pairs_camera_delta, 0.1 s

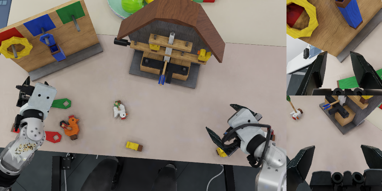R 196 58 683, -50 -47 73, 74 -66 8, 82. L -283 -34 727, -15 -78 60, 78 28 56, 41. Camera 820, 0 -24 -97

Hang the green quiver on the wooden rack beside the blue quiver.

R: grip=+1 | L: position x=-9 y=+1 z=+12 rotation rx=-9.6 ry=-3.1 rz=+5.5 grip=+1
